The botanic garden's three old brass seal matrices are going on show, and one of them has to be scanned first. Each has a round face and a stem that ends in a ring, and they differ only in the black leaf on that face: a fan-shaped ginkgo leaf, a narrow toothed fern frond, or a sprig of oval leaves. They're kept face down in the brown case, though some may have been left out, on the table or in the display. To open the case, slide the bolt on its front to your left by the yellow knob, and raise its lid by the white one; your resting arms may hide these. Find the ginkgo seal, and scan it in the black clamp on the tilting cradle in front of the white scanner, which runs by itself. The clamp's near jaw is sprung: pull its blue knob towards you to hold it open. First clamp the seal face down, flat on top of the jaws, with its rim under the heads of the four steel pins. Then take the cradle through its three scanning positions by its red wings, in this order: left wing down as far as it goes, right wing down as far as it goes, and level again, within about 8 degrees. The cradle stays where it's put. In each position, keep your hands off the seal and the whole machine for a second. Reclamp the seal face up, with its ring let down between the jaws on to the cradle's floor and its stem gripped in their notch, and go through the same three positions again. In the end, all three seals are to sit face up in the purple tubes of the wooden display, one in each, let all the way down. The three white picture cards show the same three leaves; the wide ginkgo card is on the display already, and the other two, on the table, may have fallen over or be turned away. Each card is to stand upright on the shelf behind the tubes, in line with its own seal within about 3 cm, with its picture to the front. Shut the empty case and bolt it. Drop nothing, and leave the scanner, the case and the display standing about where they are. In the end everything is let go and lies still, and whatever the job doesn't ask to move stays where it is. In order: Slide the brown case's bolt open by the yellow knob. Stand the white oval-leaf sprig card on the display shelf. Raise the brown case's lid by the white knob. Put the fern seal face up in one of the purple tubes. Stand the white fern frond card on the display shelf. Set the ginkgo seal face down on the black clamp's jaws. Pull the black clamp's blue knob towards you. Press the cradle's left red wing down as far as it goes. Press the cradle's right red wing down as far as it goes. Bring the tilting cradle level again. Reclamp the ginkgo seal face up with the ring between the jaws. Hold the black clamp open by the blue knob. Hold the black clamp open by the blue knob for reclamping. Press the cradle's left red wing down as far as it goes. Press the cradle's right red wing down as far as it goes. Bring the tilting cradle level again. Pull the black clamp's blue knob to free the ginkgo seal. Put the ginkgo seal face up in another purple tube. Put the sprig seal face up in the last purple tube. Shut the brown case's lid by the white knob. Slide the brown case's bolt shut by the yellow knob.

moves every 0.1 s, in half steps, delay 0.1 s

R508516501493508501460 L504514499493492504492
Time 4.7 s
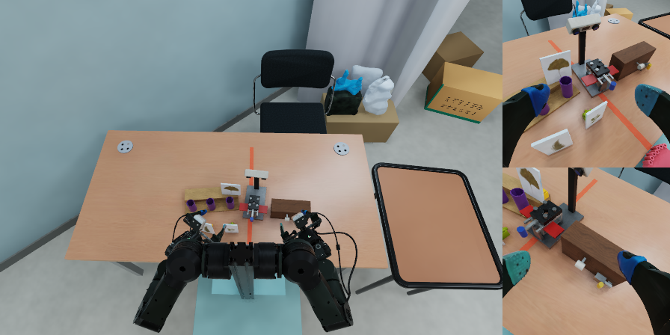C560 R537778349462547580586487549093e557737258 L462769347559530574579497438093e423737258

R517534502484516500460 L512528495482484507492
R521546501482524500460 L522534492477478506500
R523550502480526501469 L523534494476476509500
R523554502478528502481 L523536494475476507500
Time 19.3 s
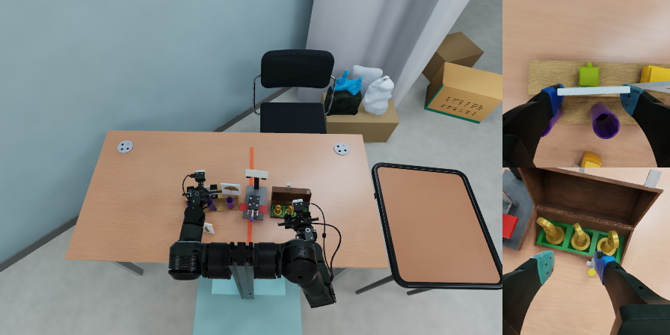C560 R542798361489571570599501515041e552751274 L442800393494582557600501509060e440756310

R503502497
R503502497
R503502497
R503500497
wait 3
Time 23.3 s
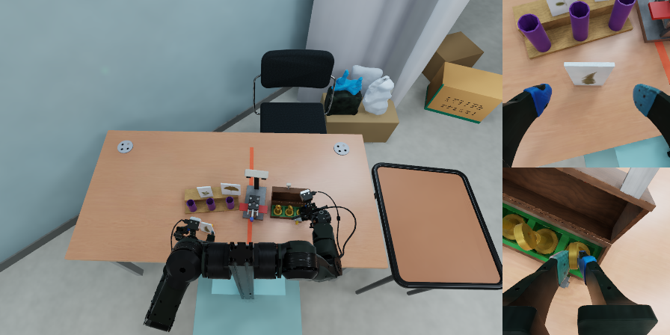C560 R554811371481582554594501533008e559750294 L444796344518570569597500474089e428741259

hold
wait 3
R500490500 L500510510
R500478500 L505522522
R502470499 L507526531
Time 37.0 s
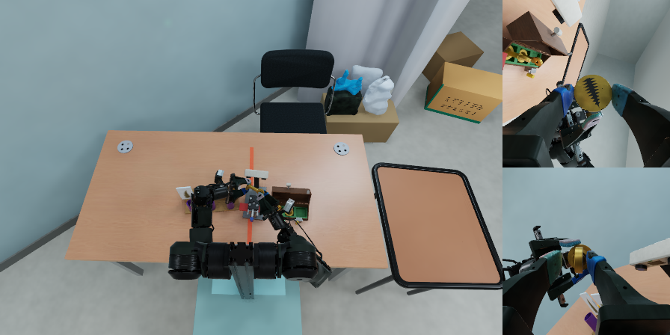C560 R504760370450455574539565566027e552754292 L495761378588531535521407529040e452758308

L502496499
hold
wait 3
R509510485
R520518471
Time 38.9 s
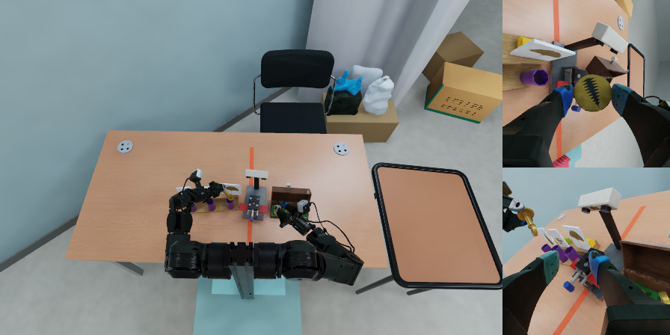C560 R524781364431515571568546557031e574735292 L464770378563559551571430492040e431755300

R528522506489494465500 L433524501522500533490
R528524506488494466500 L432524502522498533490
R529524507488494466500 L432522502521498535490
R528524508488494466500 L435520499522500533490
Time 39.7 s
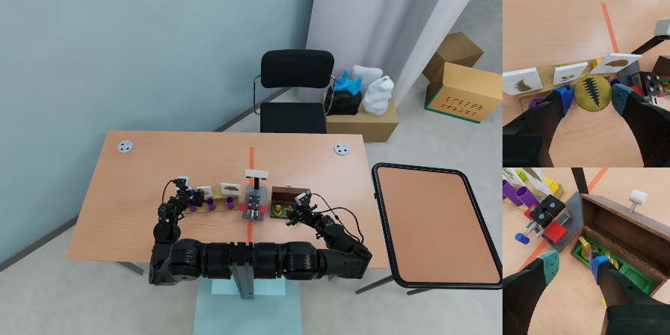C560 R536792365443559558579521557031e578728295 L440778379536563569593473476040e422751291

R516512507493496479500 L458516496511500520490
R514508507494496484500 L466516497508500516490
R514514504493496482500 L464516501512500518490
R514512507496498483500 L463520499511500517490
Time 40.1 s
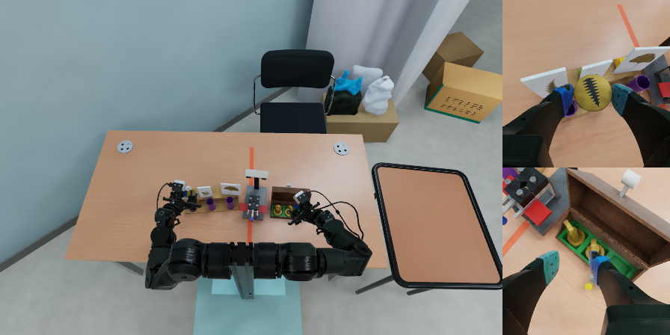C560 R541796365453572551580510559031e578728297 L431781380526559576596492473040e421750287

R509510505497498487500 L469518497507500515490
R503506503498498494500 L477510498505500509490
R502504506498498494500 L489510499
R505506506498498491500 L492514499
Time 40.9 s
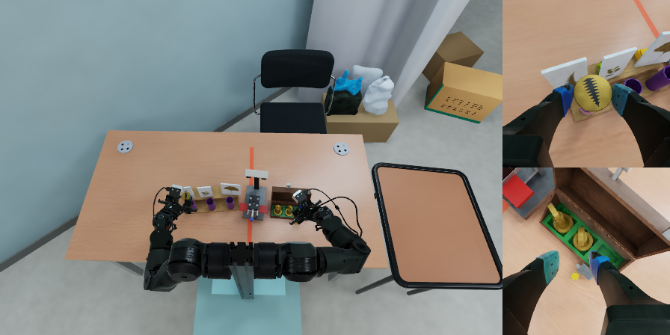C560 R545799366463581546579502561031e578728299 L426787379521559578596500473040e420750286

R501502504 L497508500
R497500505
R497500503
R495500504
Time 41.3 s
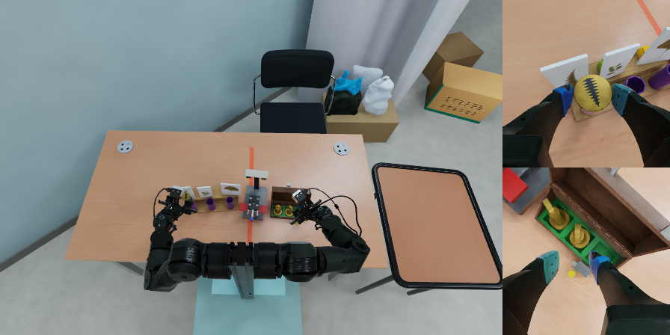C560 R545799366464582545579501561031e577728300 L426788379521559578596501473040e420750286

R497500503
hold
hold
hold
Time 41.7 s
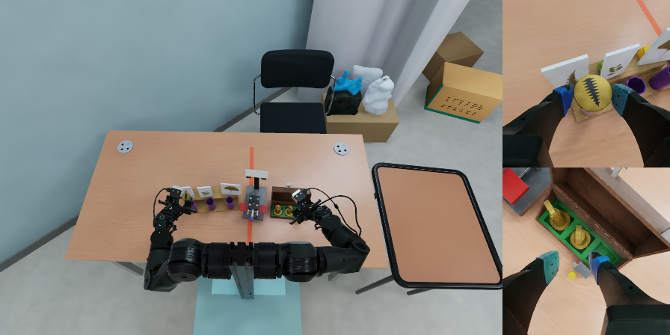C560 R545799366464582545579501561031e577729300 L426788379521558579596502473040e421750286

R495514509500504500500 L503508503
R488528517500506500500 L506516508
R482540522498506501500 L505524506
R483544527 L502522506
R488540523 L500528503
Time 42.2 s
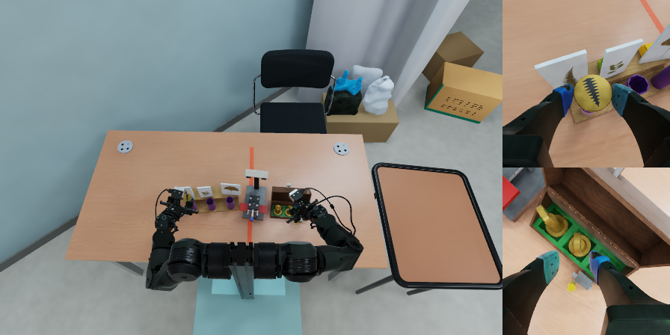C560 R542805370466582546581501559031e573734303 L426792379521558579596502473040e422751287

R490532519 L500532503
R495518509500502500469 L500540503
R497506503500500500469 L500538503
R502500499500500500482 L500532503
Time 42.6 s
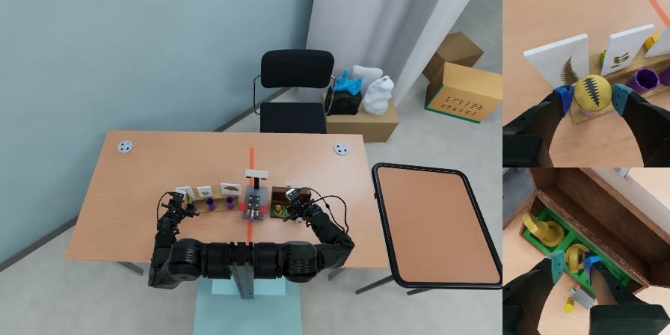C560 R540811373467582547582501558013e569738307 L426799380521558579596502473040e423752289

R502500499500500500493 L500524503
R502500499500500500492 L498518504
R502500499500500500492 L498514504
L500514503
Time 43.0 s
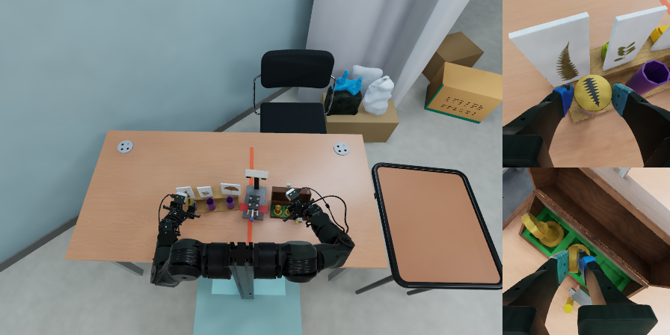C560 R540811373467582547582500558008e569738307 L426804380521558579596501473040e424753291

L500514503
L500514503
L500512503
L500508503
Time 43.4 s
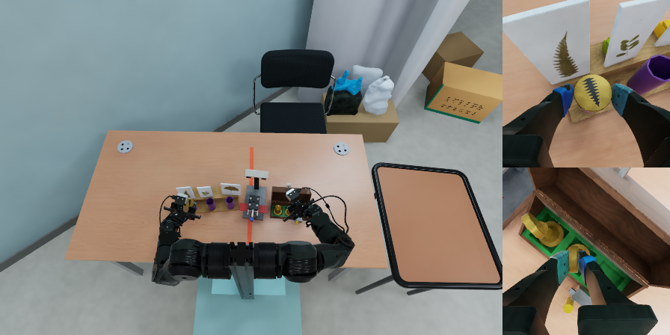C560 R540811373467582547582500558008e569738307 L426806380521558579596502473040e425753292

hold
hold
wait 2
R500480500 L500502500498500501517
R498460501 L499502498500500500517
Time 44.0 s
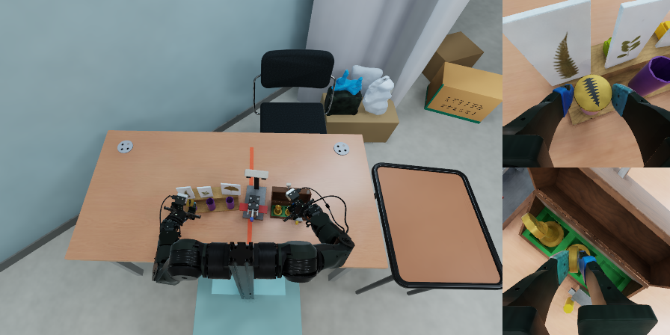C560 R540810373467582546582500558008e570737306 L426807380521557579596502473041e425753292

R496438501505500509492 L500502500500500500514
R494426502508502516492 L499502498
R498442504507502512492
R493448501508502519492 L497482490
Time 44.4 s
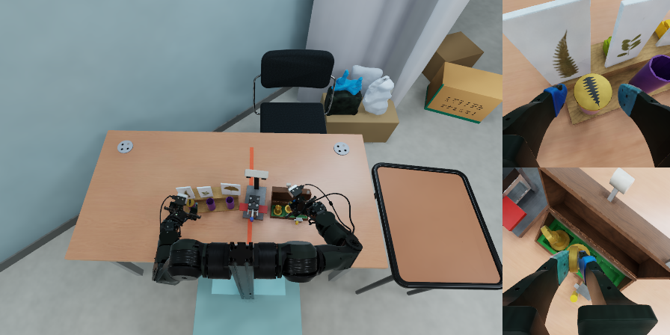C560 R540799373463579549582504557008e574733303 L426807380521557579596502473055e425753292

R487444500513504531492 L493468479
R494440502517504533492 L500448469495500494509
R496444501514504530492 L506434467490498488508
R492446499513504528492 L526438481488500479500
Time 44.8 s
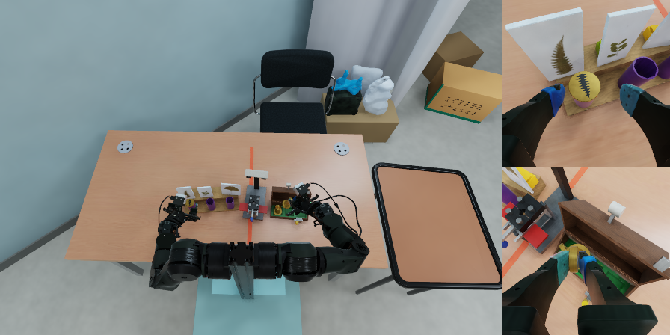C560 R538789373450565557582516555008e577729300 L428800376524559577596496474061e423752287

R490446500514504530492 L538454492483500473500
R490446500514504530492 L544462497482498471500
R492446499514504530492 L545460502482498471500
R490446500514504530492 L546456506483498470500e494500518
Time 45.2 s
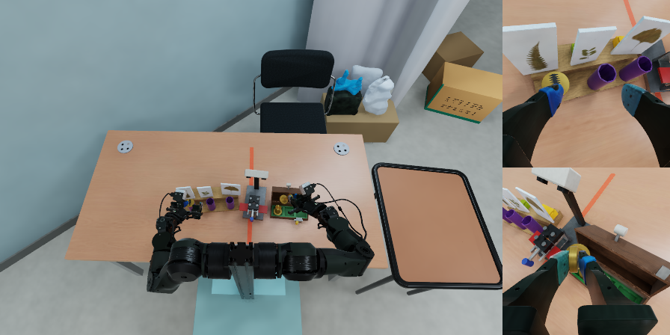C560 R536779373440548564579528554008e579726296 L436792373535564568593473477063e423751285

R489450499511504530492 L545458504482498468500e495500519
R486452499513504531492e497508484 L547462500480500470500
R482454500514504530492e494514484 L545462502482498471500
R476460499514504533492 L547460503482498471500
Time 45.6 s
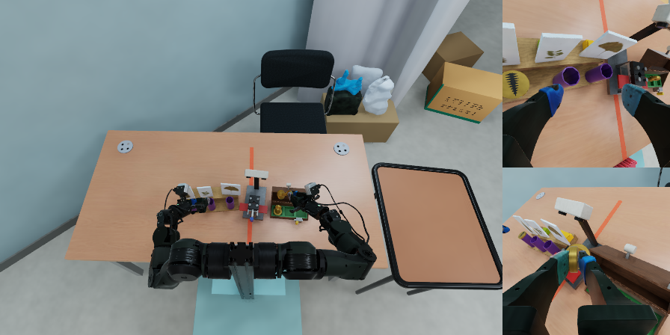C560 R535770373435530570575538554008e579726294 L446784373549563560585449485063e423752289

R468464495514502533492 L550462501480500470500
R463470496514504533492 L548462502482500468500
R461474496514504533492 L550462501481498467500
R455480496514502533492 L550462501479498468500e536518525
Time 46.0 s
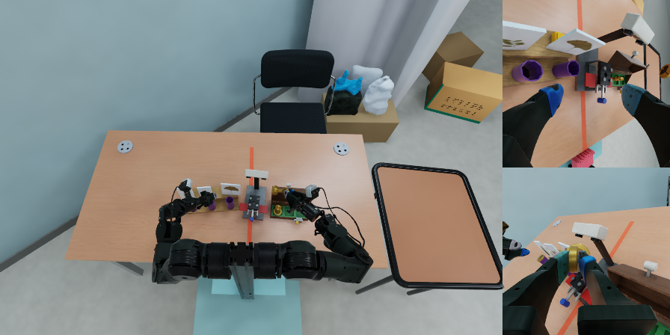C560 R529764373433509574568548556008e577730292 L456777373563559551571429495063e425753293

R455484496514504533492 L551462502480498470500e542520525
R454490494514504533492 L548458505483496467500
R452494492512504534492 L547460503481498467500
R451496494511504532492 L545462502479498468500
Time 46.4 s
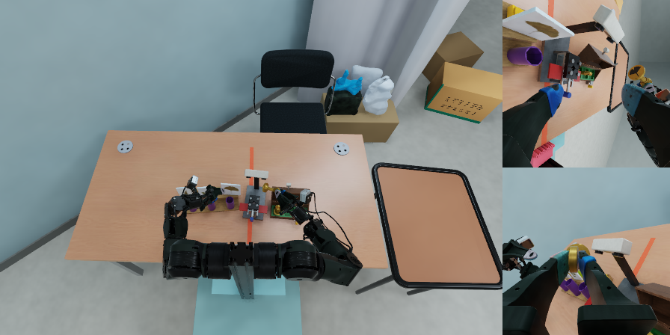C560 R520761372436487575558556559008e571739291 L467770372575550543552415507063e432756298

R454496494511504530492 L545464502480498470500
R471498496507502521492 L528478500489500480500e534510511
R476498496505502519492 L524482501492500484500e534508511
R476496496507502518492e481514515 L521480503489496483500
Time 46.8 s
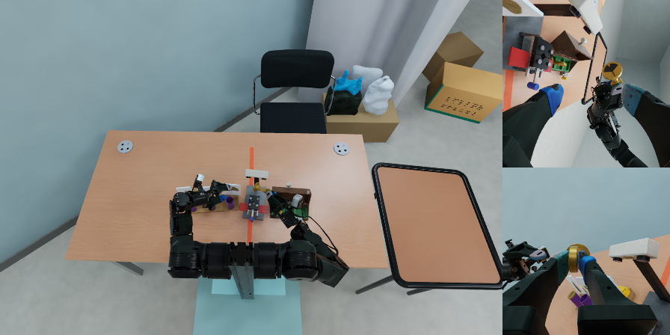C560 R512761371441471576550561562008e564747292 L475764372583540538536409517063e437758301

R475496498506500516492e484512518 L524480501489498483500
R476496499506500511492 L518484500491498486500
R488492502505500509492 L510490500495500491500
R490494500505500509492 L508490501496500493500
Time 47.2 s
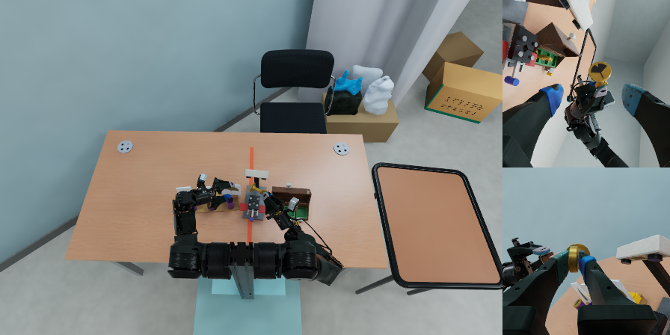C560 R508762370445464576545564563008e560749294 L479761372586534537527407525063e441758302

R488492502506500508492 L511490501496500493500
R484492500505500509492e494502521 L513490500495500491500
R486492501506500511492e498500523 L510490500494498492500
R484494500505500509492 L511490501494498492500
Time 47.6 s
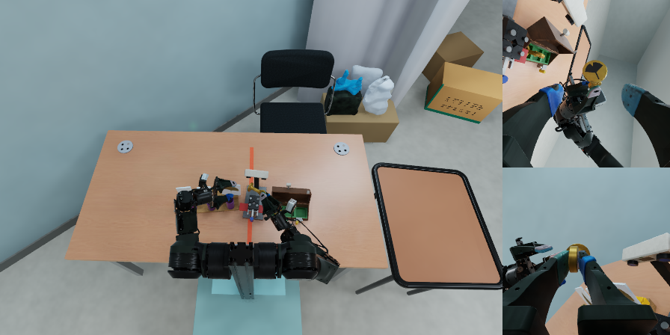C560 R505761370448459575541564565008e558750295 L481759372588531536521406528063e443758303

R490496503502500506492 L508492501496500493500
R491494502 L503494500
R497494503
R498494501
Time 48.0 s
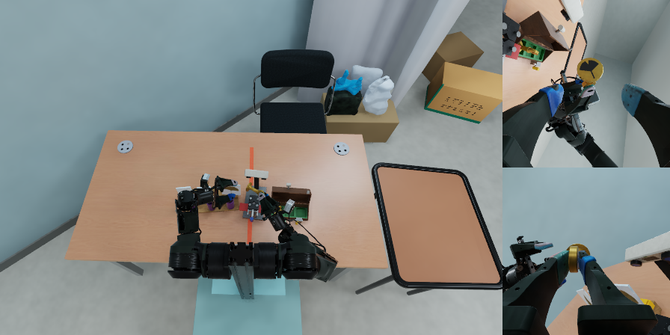C560 R504762370449458575541565564008e557751296 L482758372589529536519406529063e443759303

R497494500
R498492501
R498494501
R497494500
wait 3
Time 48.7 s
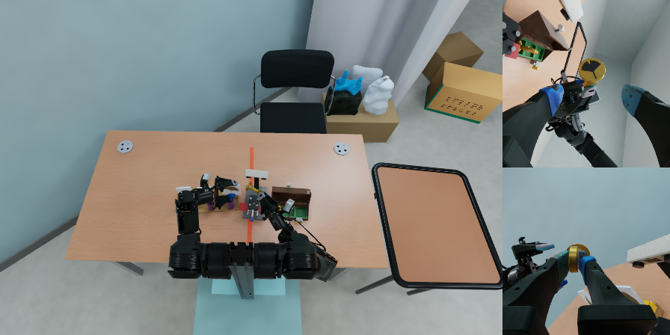C560 R504761370449457575540565565008e557751297 L482758372589529536519406529063e443759303

hold
R497506503497498490492 L503512495509500508473
R495514504492496478492 L504526489520500515473
R498516504489494470492 L507536484526500520485
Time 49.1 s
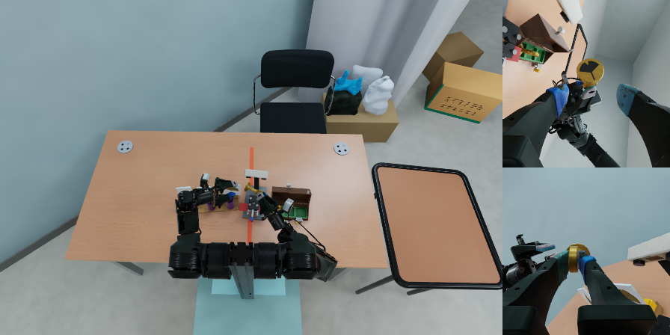C560 R503762370446460575542564564008e558750297 L482758372588529537521405525045e444759302

R501516504489496468492 L511542478528500521500
R497516503489494468492 L511542478531500521500
R494516502487494469492 L509542477531500521500
R498516504489494468492 L509540477529500520500
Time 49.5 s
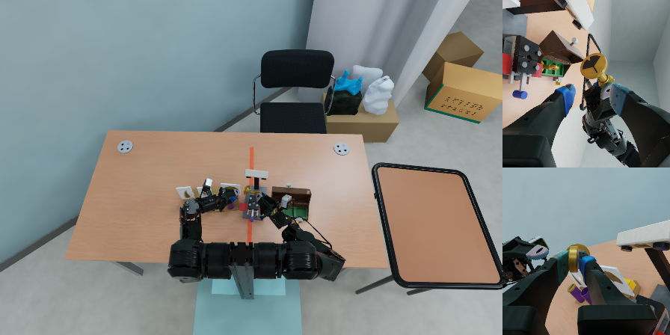C560 R502766371437481575553559560008e563746297 L483767369583534545536407504037e445760294

R498514504489494468492 L511540475528502521500
R498516504488494466492 L511540475529502523500
R495514504489494468492 L512538477531500521500
R498514504489494468492 L512540477529500520500e483490460
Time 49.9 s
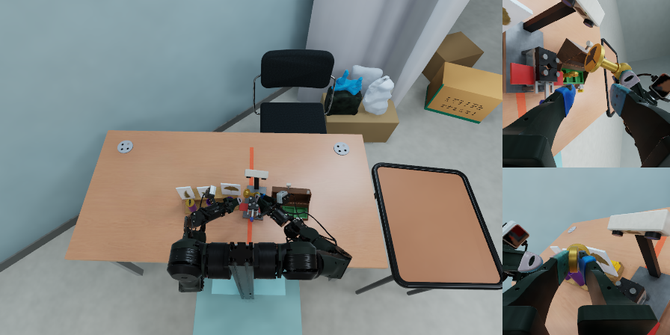C560 R501770371431504572564551558008e567743298 L484775366577537553551415485037e445759285

R499514506489494468492 L511540475529502520500e478490464
R499514506489494468492 L508546472527504524500
R499514506489494468492 L510544474526502522500
R499516506489494468492 L510542474526502520500
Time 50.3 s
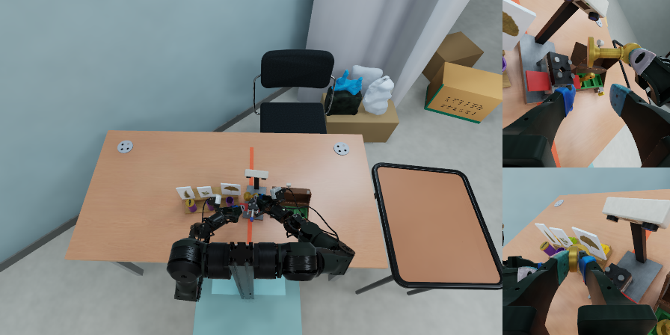C560 R500774371431526567571540557008e569740301 L486782363571535561564430467037e444758279

R499516506489496468492 L512542474528502518500e482490478
R499514506489496468492 L512542474526502520500e477490485
R498514507489494468492 L510546471526504522500
R496512508489494468492 L508544472528502521500
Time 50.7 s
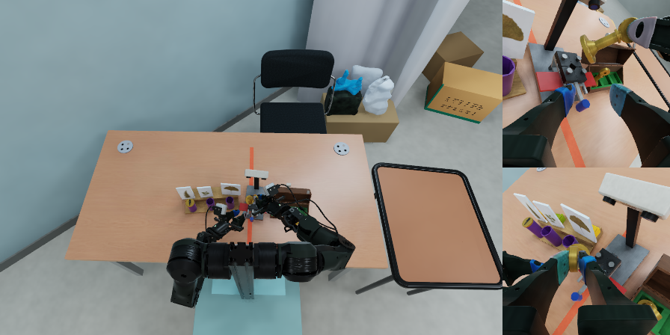C560 R500778372437548561577528558008e569738305 L487790360565531569573450454037e442756275

R495512507490494469492 L510544471526502520500
R495514507490494469492 L511544473526502520500e491498502
R495516507489494470492 L512542474525500518500e494502508
R499508508493498482492 L509530480514502514500
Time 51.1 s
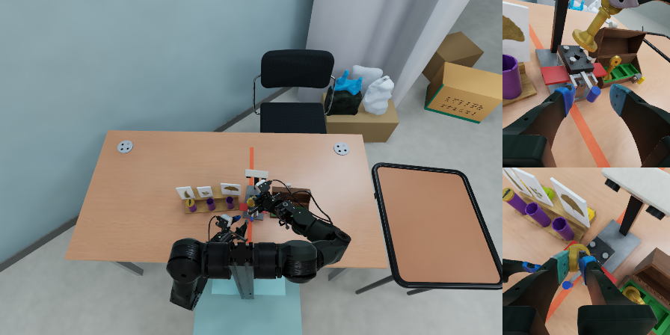C560 R499781372447567552578515560008e567738312 L489798356561525576579472446037e442756274

R504508507494500484492 L503522487513502513500
R508514506493500479492 L504518492517502512500
R502510506495498481492 L505524488515502511500
R504506507496500485492 L505518491512502508500
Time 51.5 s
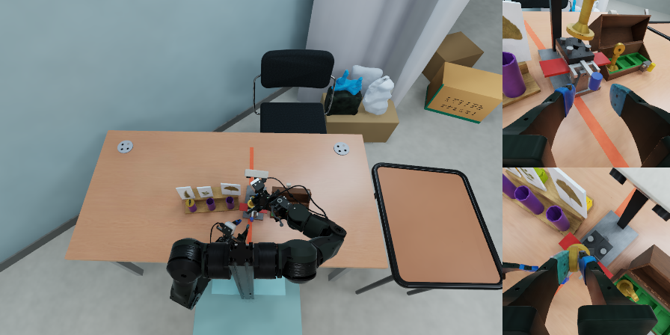C560 R498783372454575547578508562008e564738316 L489803353559522578581487443037e442756276

R504508507495502488492 L506512492511500507500
R505510506495502488492 L506512492511500507500
R505508506497500487492 L508512491511502507500
R505508506497500487492 L506514492511502507500
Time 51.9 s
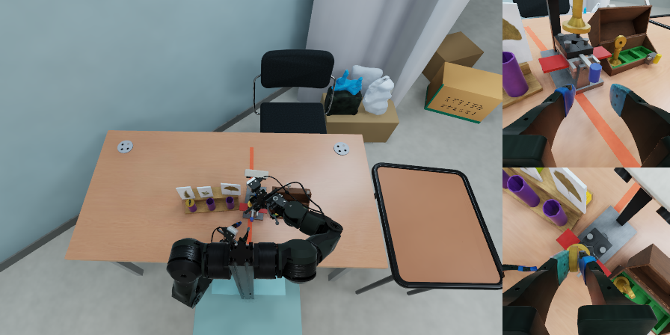C560 R498784372460580544577504563008e562738320 L490805352557519580582496442037e443757277

R505506506497502490492 L506508495507502505500
R507504505498502494492e493508498 L505504496e492502509
R508502504e496508495 L504498499e492500506
R505502503
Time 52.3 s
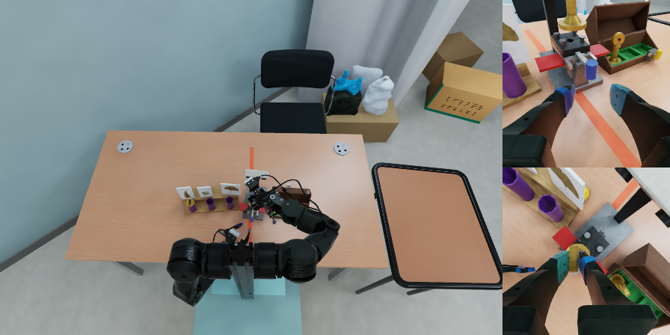C560 R498784373464582544577500564008e560738322 L491807351557518580581500442037e444757278

R507506499
R506506501
R506504501
R503502500
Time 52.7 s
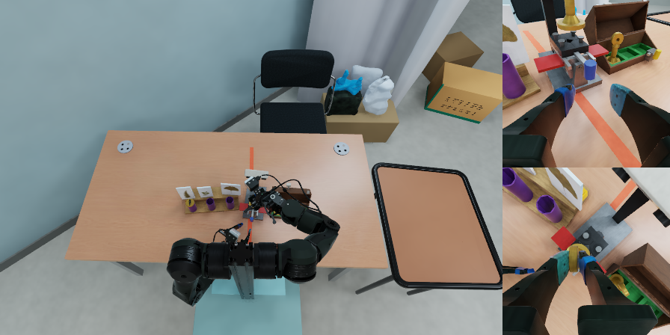C560 R498785373464583544577500563008e560738321 L491807351557518580581500442037e443758279

R503500500
hold
R501506502 L509502511
R501510504503502500492 L518502522
R498514504504500502492 L527504532
R496514501 L536504538
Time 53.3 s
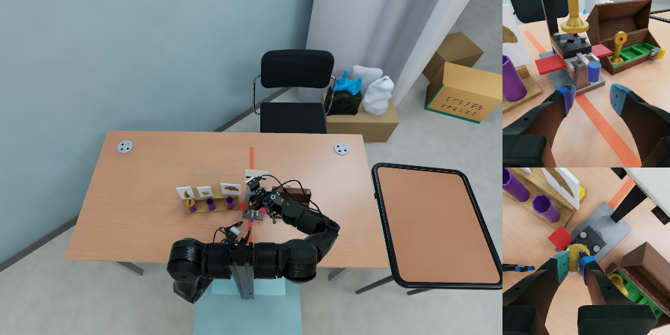C560 R499786374464582545578500562008e560739321 L493807355557518580581501441037e445758282

R497510500 L531506534
R497504500 L524506527
R496500498 L515504511499500498463
R496500498 L508500504499500498463
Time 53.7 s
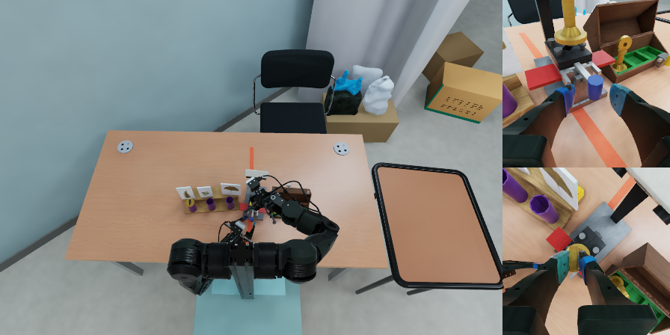C560 R499787375464582545579500562008e560739320 L497808360557518580581501442022e448760287

R496500498 L506500501499500498478e495500507
L503500500502498499484
L506498501502500499484
L504498502500500500484
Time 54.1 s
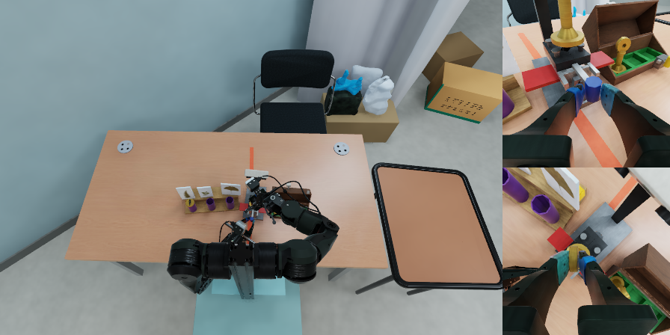C560 R499787374464582545578500562008e559739320 L497808360557518580581500442017e448760288

L500500487
L497500471
L497498461
L497498461
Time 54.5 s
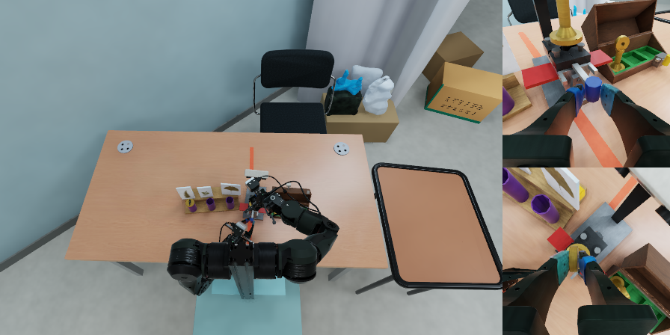C560 R499787374464582545578500562008e559739320 L497809358557518580581501442017e448760286

L498498473
R500508500 L500498484
R500516500 L501498489
R502518499 L501498492e485500504
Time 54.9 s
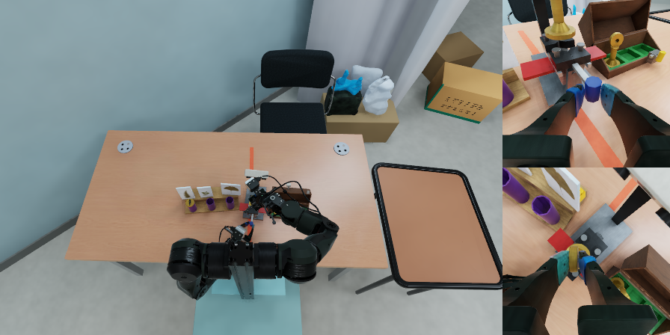C560 R498788375464581545578500563008e559739320 L497809355557518580581501442017e447759284

R503518497e495512488 L501498492e484500506
R502516499e494512489 L502498493
R502516499 L501498494
R501510502 L502498496
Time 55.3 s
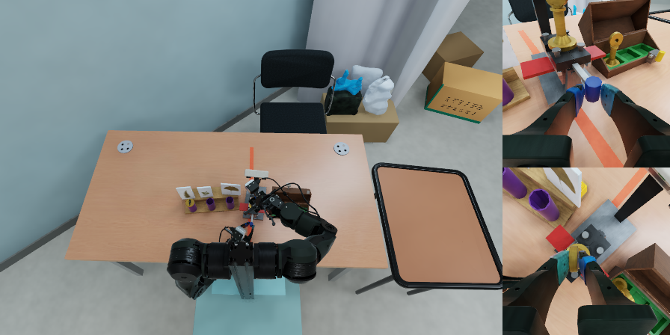C560 R498791374464582545577500563008e558741319 L497809354557518580582501442017e445759284

R501506502 L502498496
R504506499 L502498496
R506506498
R506506498
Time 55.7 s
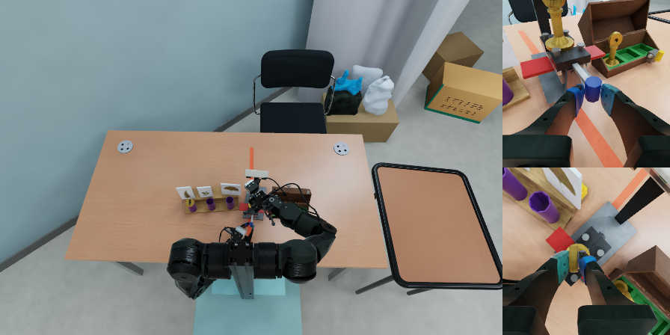C560 R498792374463581545577500563008e558742319 L497809354557518580582501442017e445759284

R506506498
R506504498
R504504499
R504504499
R504504499
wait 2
L504500507
R504502499 L508500516
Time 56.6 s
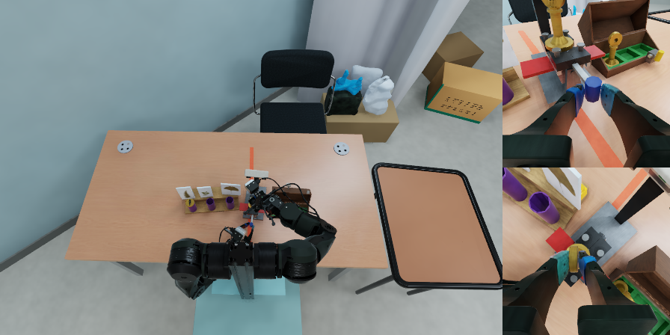C560 R498792374463581546578500563008e558742319 L496808354557518580581501442017e445759284

R506502498 L504502515
R505502496 L503502510
R505502496500500500524 L504502505
R505502496500500500524 L504504505
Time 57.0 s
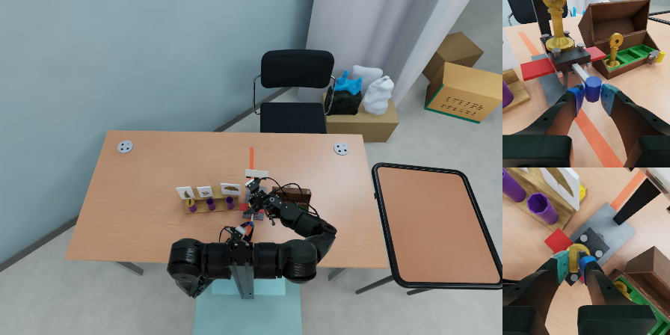C560 R498792375463581546578500563013e558742319 L497808355557517580581501442017e445759285

R503498497500500500518 L504504505
R497492503 L504502505
R497492503 L503502503
R497494503
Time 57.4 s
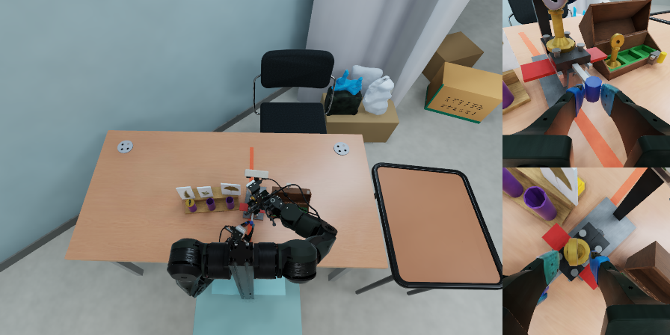C560 R499793374464582545578500562031e558742318 L497808356557517580581501442017e445759286

R497494503
R497496500 L502502506
L503502513
L503502516
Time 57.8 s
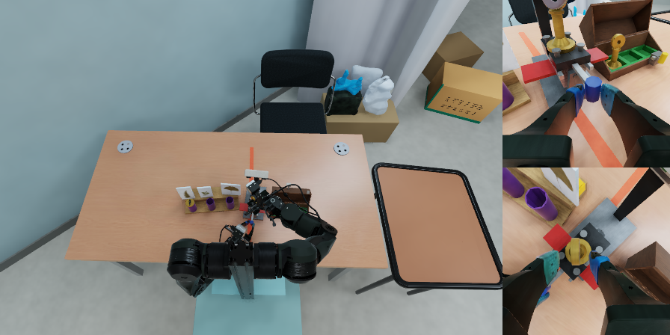C560 R499793374464581545578500563031e558742318 L497808356557518580582501442017e446759286

L503502516
L502502509500500500518
L503502503499500498518e492500509
L500502500499500498514e491500508
